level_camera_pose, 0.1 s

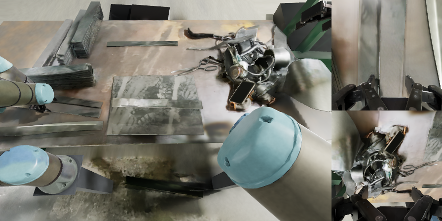R 485 313 506, -3 88 48, -100 -3 -1, 88. L -595 720 445, 1 100 9, -12 9 -99, 65. Camera 747, 1 87 50, 100 -1 0
R621578377497588548400497499088 L351680361501600509488509401065

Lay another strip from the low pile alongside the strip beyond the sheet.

L351681361501600508488509401065
